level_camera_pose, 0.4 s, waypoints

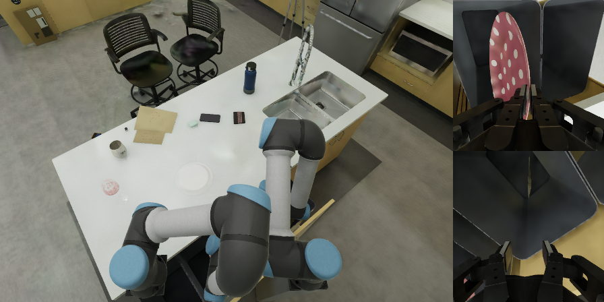R 187 1346 422, -1 96 -26, 100 0 -5, 40. L -41 1258 185, -45 89 -5, -75 -40 -52, 5. Camera 1338, 0 84 55, 100 0 0
R547836356499596474600500495040 L490815296455589495425460448005

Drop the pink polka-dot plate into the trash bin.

R547836355499596474600500495040 L483830288445580523417451472000
